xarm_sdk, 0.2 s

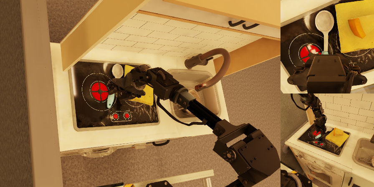R 323 85 37, 0 -1 -100, -34 -94 1, 37. Camera 137 504 700, 22 -58 -78, -13 -81 57
arm.set_servo_cartesian([322.8, 85.0, 37.0, 179.6, -0.1, -20.0])
arm.set_gripper_position(556)

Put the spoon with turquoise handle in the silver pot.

arm.set_servo_cartesian([320.1, 84.5, 19.2, 179.4, 0.4, -20.0])
arm.set_gripper_position(558)
